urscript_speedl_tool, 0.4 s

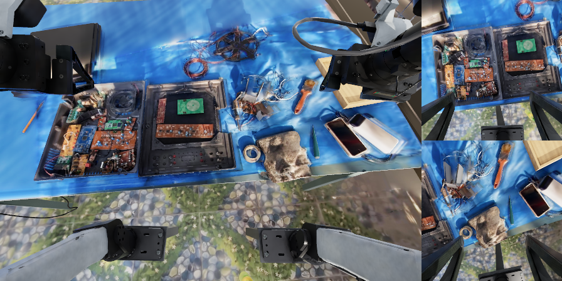R 272 284 245, 7 94 34, 97 2 -24, 80. L -266 230 220, 1 88 47, 100 1 -4, 98. Camera 541, -1 91 42, 100 1 0

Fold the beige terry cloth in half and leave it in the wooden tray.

speedl(in_tool([-0.016, -0.037, 0.141, -0.37, -0.14, 0.48]), a=5) # right
rq_move(99) # right
speedl(in_tool([0.000, 0.000, 0.000, 0.00, 0.00, 0.00]), a=5) # left
rq_move(0) # left
